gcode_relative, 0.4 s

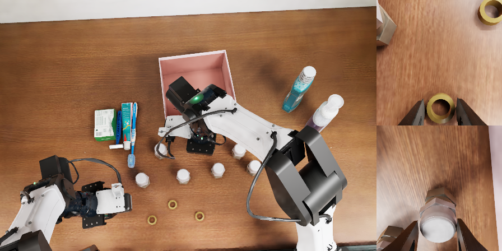R 305 -12 49, 0 -2 -100, 99 -17 0, 32. L 157 214 17, 6 -49 -87, -100 -10 -2, 28. Camera 18 17 894, 37 0 -93, -4 -100 -2

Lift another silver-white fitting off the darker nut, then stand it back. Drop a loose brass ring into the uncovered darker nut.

T1 G91 G1 X2.0 Y-0.8 Z3.1 A0.1 B-0.5 C0.0 S19.5
T2 G91 G1 X4.8 Y1.7 Z7.5 A0.4 B-0.9 C-0.2 S10.6
